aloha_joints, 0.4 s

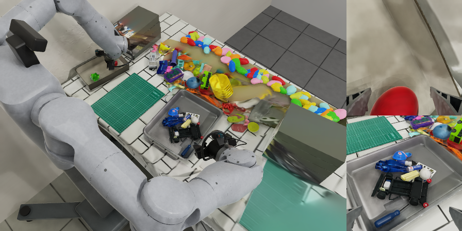R joints -14 0 -17 -83 58 -15 59, 357 -353 188, 34 72 -60, 90 -43 -1, 78. L joints -6 -78 79 -73 52 -39 -20, 453 351 32, 10 53 -84, 58 65 48, 55. Camera -79 -604 1050, 41 39 -82, 69 -73 0
[-0.108, -1.358, 1.375, -1.280, 0.904, -0.678, -0.344, 0.70, -0.247, -0.001, -0.302, -1.449, 1.014, -0.261, 1.023, 1.00]

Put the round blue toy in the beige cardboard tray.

[-0.263, -1.359, 1.378, -1.434, 0.970, -0.709, -0.305, 0.71, -0.247, -0.001, -0.302, -1.449, 1.014, -0.261, 1.023, 1.00]
